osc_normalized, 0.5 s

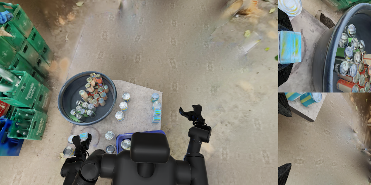R 475 -334 184, 77 22 -60, 26 -96 -1, 95. L 172 482 97, 65 26 -71, 37 -93 0, 57. Camera 53 41 1378, 39 2 -92, 8 -100 2

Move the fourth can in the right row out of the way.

[0.000, 0.000, 0.000, 0.000, 0.000, 0.000, -1.00, 0.003, -0.002, 0.003, -0.008, -0.004, -0.004, -0.77]
